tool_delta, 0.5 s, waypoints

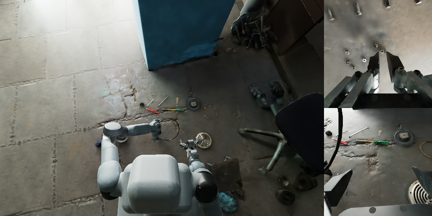R 192 1327 219, -11 59 80, 99 -2 15, 101. L -60 1544 282, 0 100 1, -99 0 16, 13. Camera 1554, 0 94 33, 100 0 0

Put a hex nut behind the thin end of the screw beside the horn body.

L502499501500500501494
